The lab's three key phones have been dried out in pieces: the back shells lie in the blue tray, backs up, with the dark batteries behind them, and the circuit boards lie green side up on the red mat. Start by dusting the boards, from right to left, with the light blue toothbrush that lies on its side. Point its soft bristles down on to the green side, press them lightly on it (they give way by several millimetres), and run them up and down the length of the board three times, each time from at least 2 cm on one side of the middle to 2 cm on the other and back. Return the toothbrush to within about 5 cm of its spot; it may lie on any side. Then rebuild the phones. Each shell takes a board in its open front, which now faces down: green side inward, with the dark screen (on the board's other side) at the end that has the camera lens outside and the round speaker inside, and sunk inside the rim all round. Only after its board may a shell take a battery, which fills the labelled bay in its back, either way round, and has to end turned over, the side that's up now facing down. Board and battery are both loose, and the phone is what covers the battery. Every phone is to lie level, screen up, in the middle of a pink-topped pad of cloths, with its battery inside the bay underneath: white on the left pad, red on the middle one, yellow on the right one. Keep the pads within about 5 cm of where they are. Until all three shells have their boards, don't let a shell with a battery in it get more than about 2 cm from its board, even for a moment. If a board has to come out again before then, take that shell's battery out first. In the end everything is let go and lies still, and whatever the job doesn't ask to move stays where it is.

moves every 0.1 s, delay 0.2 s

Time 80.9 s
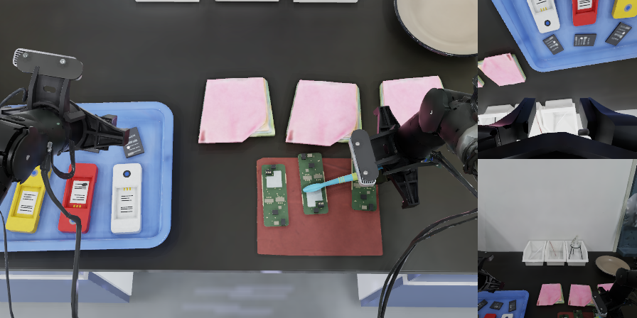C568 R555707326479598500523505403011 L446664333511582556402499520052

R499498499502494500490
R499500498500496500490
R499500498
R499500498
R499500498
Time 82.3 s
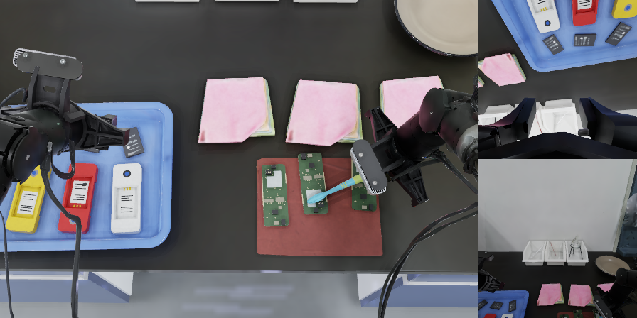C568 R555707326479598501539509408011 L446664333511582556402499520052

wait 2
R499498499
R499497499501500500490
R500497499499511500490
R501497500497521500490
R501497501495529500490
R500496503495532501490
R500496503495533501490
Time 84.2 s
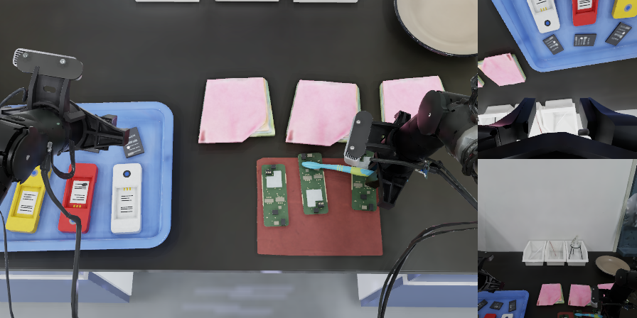C568 R555707325479598499472493404011 L446664333511582556402499520052

R501500504
R501500504
R501501504
R501500504
R501500503
R500500503
R500500503
R501500503
R501500502
R501498501
R500496501
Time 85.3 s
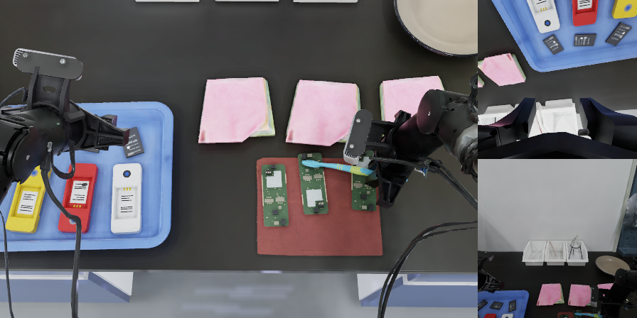C568 R555707326479598499470493405011 L446664333511582556402499520052

R500496501504490500490
R500497501506480500490
R500497501508471500490
R500497500508467500490
R500497499508466500490
R500497499508466500490
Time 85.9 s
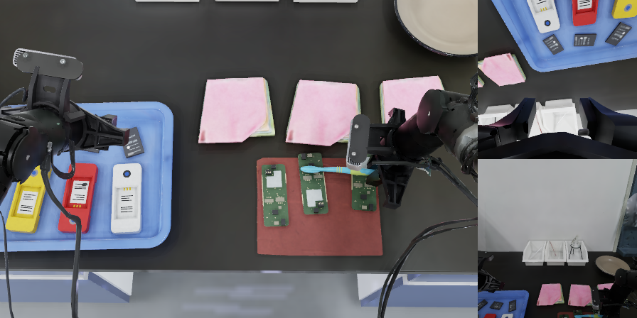C568 R555707326480598500488497401011 L446664333511582556402499520052

R500497499508467500490
R499497499508467499490
R499497499505477500490
R499497499503487500490
R499499498500493500490
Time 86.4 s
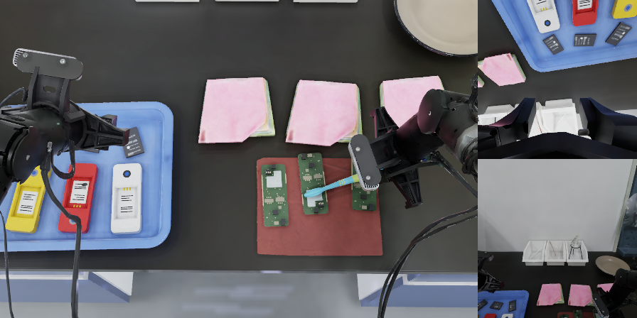C568 R555707326480598501530507405011 L446664333511582556402499520052

R499502498499496500490
R499501498499497500490
R499501497499497500490
R499501497
R499501497
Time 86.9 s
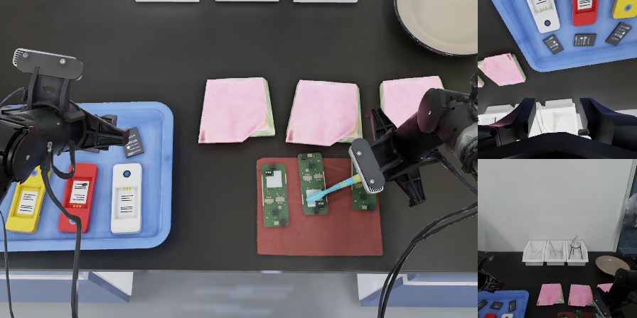C568 R555707327480598501536508407011 L446664333511582556402499520052

R499501497
R499501497
R499501497
R499500497
R499500497
R499500497
R499500497
R499500497
R500500497
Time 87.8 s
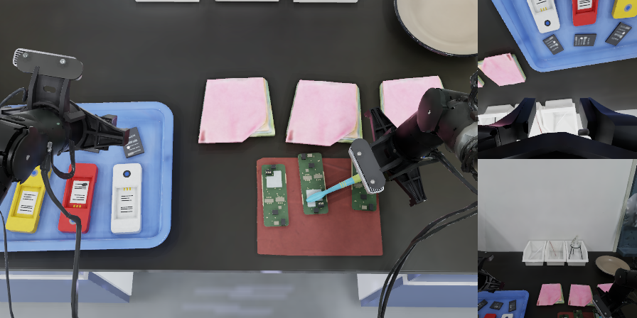C568 R555707327480598500538508408011 L446664333511582556402499520052

R500500498
hold
R500501500
R500502500
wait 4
R500499500
R500496500501501500490
R500496500499511500490
R500497500497520500490
R500496501495528501490
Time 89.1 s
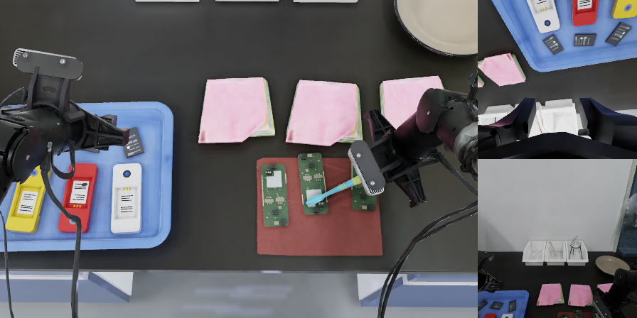C568 R555708326480598499538507408011 L446664333511582556402499520052

R500495503495531501490
R501495504495532500490
R501495504495532500490
R500495503495532501490
R500495503495532501490
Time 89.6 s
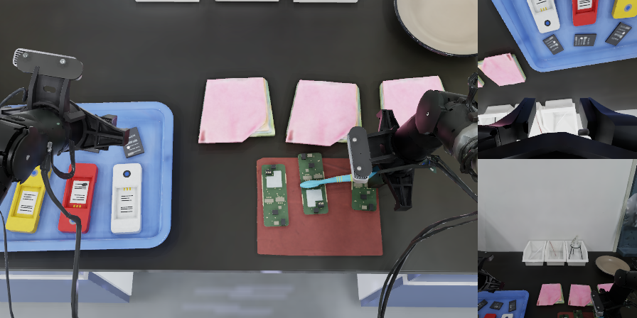C568 R555708325480598498503499400011 L446664333511582556402499520052

R500495504498522500490
R501495504500513500490
R501497504500505500490
R501500504
R501499504
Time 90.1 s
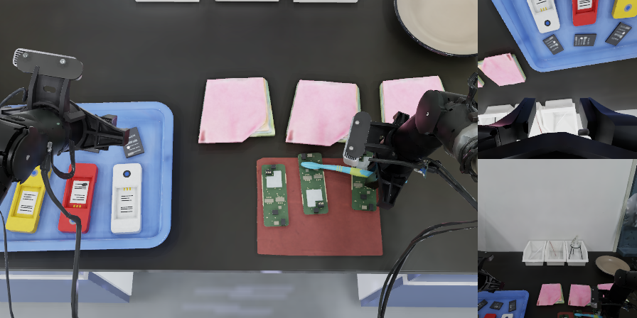C568 R555708325480598498472492404011 L446664333511582556402499520052

R501499504
R501499504
R501499504
R500499504
R500499504
R501499504
R501499503
R500499503
R500499503
R500499503
R501499503
R501499502
R500499502
hold
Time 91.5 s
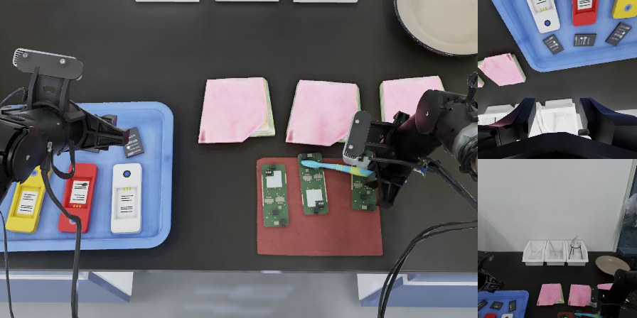C568 R555708325480598498471492405011 L446664333511582556402499520052

R500500501
R500501500499499500490
hold
hold
R501501498
R500501497
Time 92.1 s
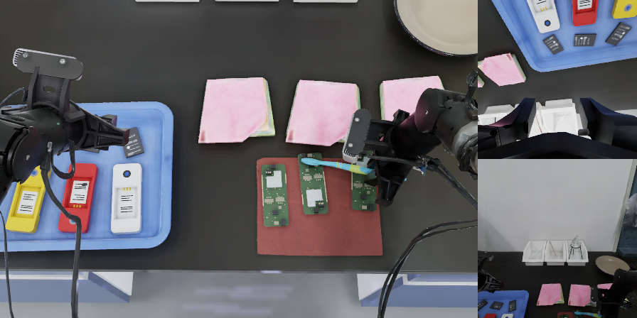C568 R555708326480598499471493405011 L446664333511582556402499520052

R500501497
R500501498
R500501498
R500501498
R500501498
R500500498
R500500498
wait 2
R500499499
R500498499501500500490
R500498499503490500490
R500498500505481500490
R500498500507473500490
R500498500507471500490
R500498500508470500490
